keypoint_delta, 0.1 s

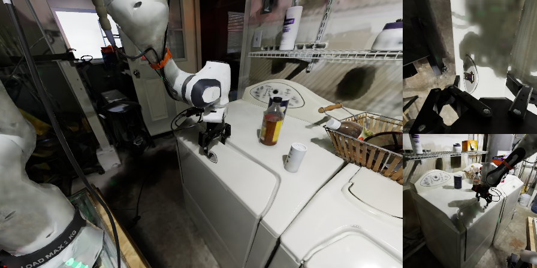R 43 391 508, -2 100 0, 84 2 54, 88. Camera 356, -2 52 85, 100 4 0

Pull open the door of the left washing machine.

R486500488504501500507499495
